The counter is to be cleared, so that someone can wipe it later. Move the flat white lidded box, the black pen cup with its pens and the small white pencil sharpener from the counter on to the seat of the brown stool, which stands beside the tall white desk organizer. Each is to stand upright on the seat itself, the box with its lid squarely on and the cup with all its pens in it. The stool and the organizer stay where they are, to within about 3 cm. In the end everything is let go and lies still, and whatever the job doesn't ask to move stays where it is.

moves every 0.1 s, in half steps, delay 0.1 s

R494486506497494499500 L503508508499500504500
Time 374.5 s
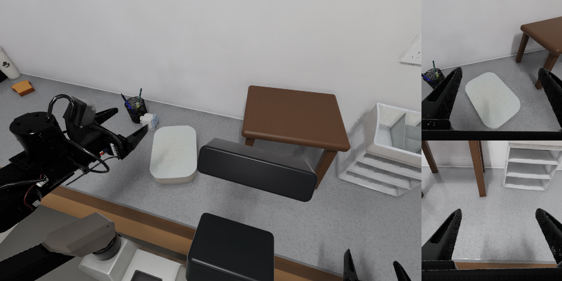C552 R591633268527516595596499473100 L452587337552515584585504447099

R489470510496486495500 L506518517497500509500
R482450521495476491492 L508524523496500512493
R472438530495468491492 L506530525496500514493
R479450526496476493500 L504524520495500510500
R480452528496478493493 L502524518494498508495
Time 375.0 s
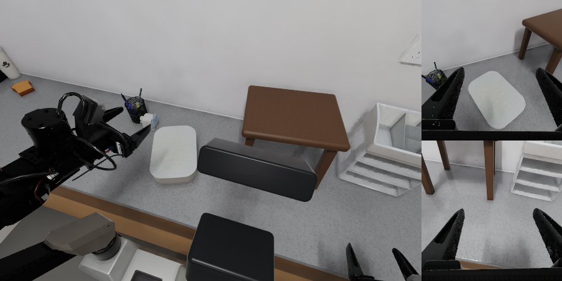C552 R588625272514520597599493487093 L453590340552518583583510446093

R474444536494472489493 L502524518495500510500
R474446536495474491500 L502524518495500510500
R471450539497474491493 L499524522495498510500
R473450545496476489493 L501526521495500510500
R475450546496478489500 L500526519495500510500
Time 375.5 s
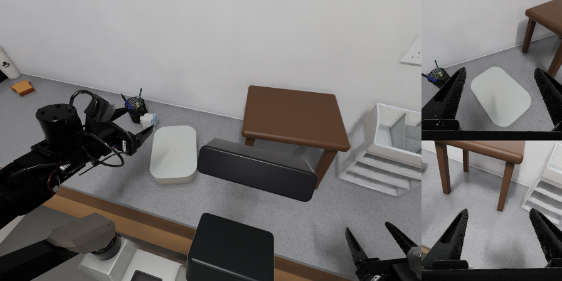C552 R582613281495524597598485509082 L454594343551524582582515445089

R468454549496476489495 L501530521495500510492
R460456551498474488495 L501532523496500512492
R460470537497476492500 L499528517494500508500
R468474538499484492493 L498530520494500508493
R461468547501478489493 L498534524494500513493
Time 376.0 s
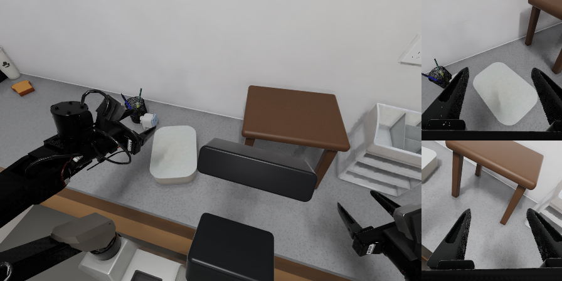C552 R576604292482528594594476525074 L454599347551529581580521443080

R457468553498476488500 L496540527492500513500
R458470556498480488493 L496542527492502513493
R451474556501480489494 L494542527492500513493
R451478555499480490500 L494542525492500513500
R448482553500480487494 L494544525492502513493
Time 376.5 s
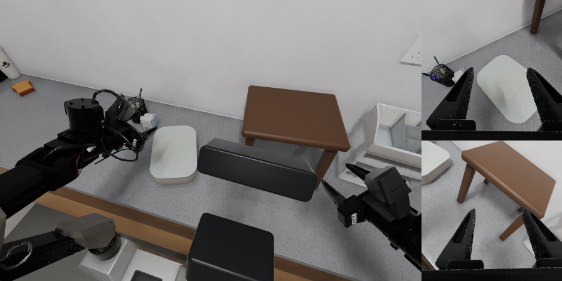C552 R566598305470532590585467540064 L454606353549537579576527441069

R446482554500480487494 L491544524491502511493
R444488553501480489500 L489544525491500511500
R444492553501482489493 L489544523491500511493
R442496553501482489494 L489546523491502511493
R441498551501482489500 L488546521491502511500
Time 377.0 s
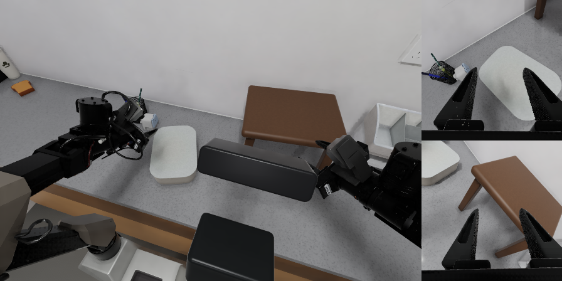C552 R554596318461536585574458552054 L453614357547544576571532437058

R443502549501484489500 L486546520491502510495
R440504548501484489500 L487544519491502510495
R439508546502484489500 L483544518491502510493
R439512546502484489500 L485546518491502510495
R439516546501486491500 L482546516490500508493
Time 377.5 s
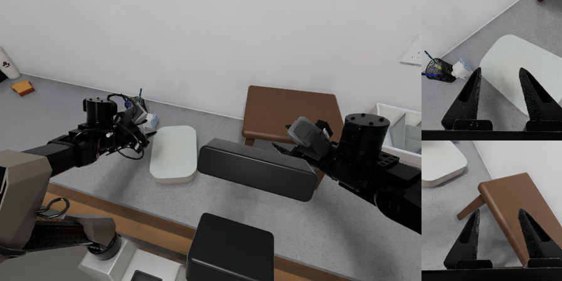C552 R541598331455541580562451561053 L451623362546552572565535433049

R441516545501486491500 L484546514490502508494
R441520543502486489500 L482546515490502508492
R440522541503486491500 L481546513490502508495
R439528539501486491500 L480546511492504507493
R441530539502486489500 L480546511491504505495
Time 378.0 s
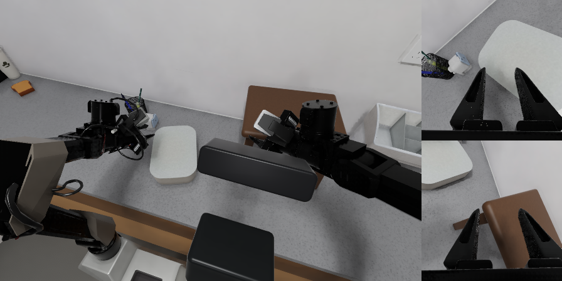C552 R529603342451544575551445566053 L448632365546558568560536429037

R441530537502486489500 L478548510489502506492
R442534534501488491500 L478548510489502506494
R444538534503488491500 L477546508491502505493
R444540534503488491500 L477546506491502505495
R446542533501488491500 L478546503491502503492
